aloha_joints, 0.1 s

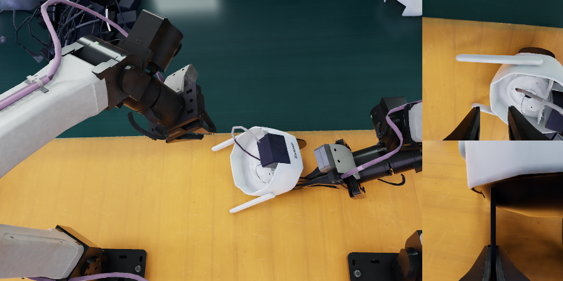R joints 2 103 30 -34 -63 -107, 161 -124 41, -16 88 -44, 98 18 -1, 3. L joints -29 87 62 -51 27 -40, 230 65 138, -4 -49 -87, 15 -86 48, 23. Camera -12 -15 690, 37 11 -92, 2 -99 -11
[-0.506, 1.522, 1.077, -0.894, 0.470, -0.701, 0.25, 0.042, 1.795, 0.531, -0.589, -1.096, -1.869, 0.03]

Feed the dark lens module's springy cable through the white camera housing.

[-0.473, 1.615, 1.155, -1.024, 0.646, -0.853, 0.25, 0.033, 1.793, 0.526, -0.580, -1.100, -1.880, 0.00]
